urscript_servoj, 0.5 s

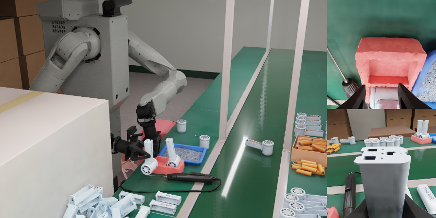R joints 36 -10 -12 123 -18 -4 2, 427 -347 166, 99 -5 -9, -5 -100 -5, 30. L joints 55 10 -93 -98 -50 6 88, 391 -183 86, 24 2 -97, -8 100 0, 38. Camera 966 -1654 883, -32 88 -34, 94 34 0
servoj([0.6325, -0.1739, -0.2157, 2.1430, -0.3156, -0.0617, 0.0290]) # right
rq_move(169) # right
servoj([0.9582, 0.1750, -1.6208, -1.7190, -0.8740, 0.0986, 1.5371]) # left
rq_move(147) # left

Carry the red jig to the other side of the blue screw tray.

rq_move(203) # right
servoj([0.9750, 0.0973, -1.6324, -1.6510, -0.8637, 0.0883, 1.5299]) # left
rq_move(142) # left
